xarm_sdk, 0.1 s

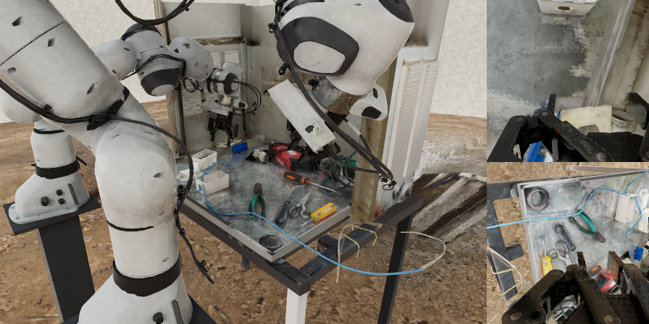R 336 -359 275, 18 57 -80, 0 82 58, 32. L 652 334 45, -19 5 -98, -30 95 11, 81. Camera -192 -783 520, 61 70 -37, 75 -66 0
right.set_servo_cartesian([335.6, -359.0, 275.4, 144.3, 8.5, 174.2])
right.set_gripper_position(309)
left.set_servo_cartesian([651.7, 334.4, 45.4, 173.7, -9.7, -161.3])
left.set_gripper_position(784)

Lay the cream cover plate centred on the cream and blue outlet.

right.set_servo_cartesian([335.5, -358.9, 275.3, 144.3, 8.5, 174.2])
right.set_gripper_position(311)
left.set_servo_cartesian([652.4, 330.5, 34.8, 173.4, -9.6, -161.6])
left.set_gripper_position(780)
